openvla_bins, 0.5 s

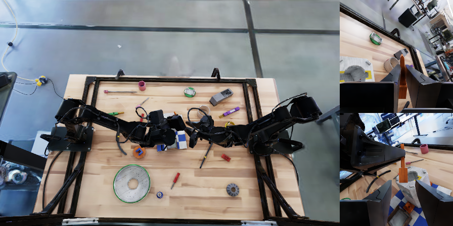R 73 57 916, -84 -32 44, 54 -50 68, 32. L 26 16 913, 56 -51 66, 70 -13 -70, 7. Camera 1024, 1 -42 -91

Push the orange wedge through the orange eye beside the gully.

122 126 131 128 128 128 101 128 128 128 128 128 128 0
